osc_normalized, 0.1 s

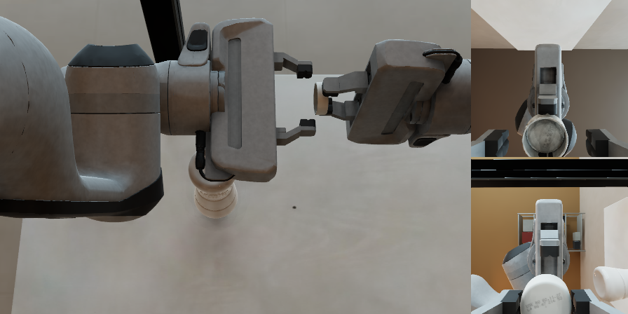R 456 -94 286, 0 100 -1, 0 -1 -100, 37. L 456 -66 283, 1 -100 0, 100 1 -1, 62. Camera 143 14 915, 35 0 -94, 0 -100 0

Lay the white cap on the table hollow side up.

[0.000, 0.000, 0.000, 0.000, 0.000, 0.000, 1.00, -0.002, -0.003, -0.002, 0.000, 0.000, 0.000, -0.59]
